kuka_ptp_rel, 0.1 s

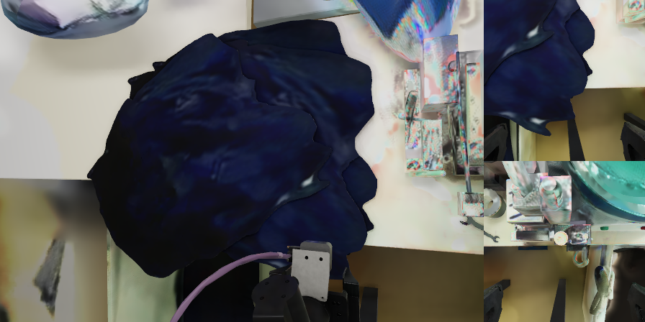R joints -12 74 91 -79 -7 -11, 271 -279 316, 48 1 -88, 0 -100 -1, 90. L joints 12 81 90 -76 6 12, 301 288 284, 41 -1 -91, -1 -100 1, 80. Camera 440 191 875, 7 38 -92, 2 -93 -38

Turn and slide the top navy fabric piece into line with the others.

L: PTP_REL {A1 -0.29, A2 2.40, A3 0.22, A4 1.34, A5 -0.24, A6 -0.02}
L: GRIP(70.2)
